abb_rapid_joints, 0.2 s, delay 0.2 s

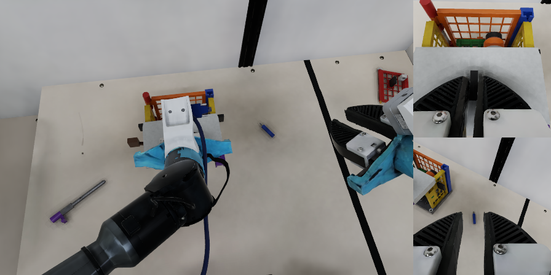R joints -26 56 -59 44 62 -67, 297 -263 292, 75 31 -58, 47 -87 15, 22. L joints -56 105 -85 40 56 -73, 363 -3 159, 65 0 -76, 1 -100 1, 8. Camera 119 -21 686, 41 -5 -91, -13 -99 0
T_ROB_R: MoveAbsJ [-26.3,56.4,-58.9,43.8,61.7,-67.2], vmax, fine, tool0;
T_ROB_R: g_MoveTo 21.7;
T_ROB_L: MoveAbsJ [-55.9,104.8,-85.3,39.6,56.5,-72.7], vmax, fine, tool0;
T_ROB_L: g_MoveTo 7.7;

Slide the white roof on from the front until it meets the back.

T_ROB_R: g_MoveTo 20.1;
T_ROB_L: MoveAbsJ [-53.6,106.7,-87.8,39.0,55.1,-70.1], vmax, fine, tool0;
T_ROB_L: g_MoveTo 0.0;
